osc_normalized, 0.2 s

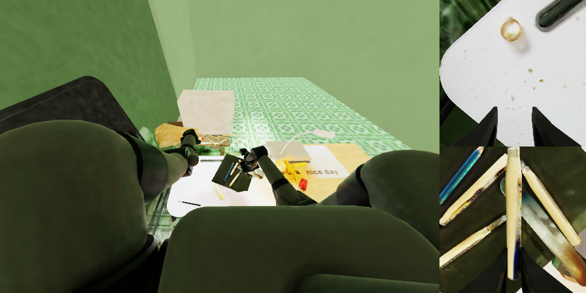R 497 -106 60, 25 10 -96, 31 -95 -2, 11. L 578 258 75, 1 0 -100, -60 -80 0, 31. Base. Camera 64 58 726, 69 0 -72, 0 -100 0

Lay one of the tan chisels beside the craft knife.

[-0.006, -0.011, -0.002, -0.009, 0.004, -0.003, 1.00, 0.000, 0.000, 0.000, 0.000, 0.000, 0.000, 0.32, 0.000, 0.000, 0.000]
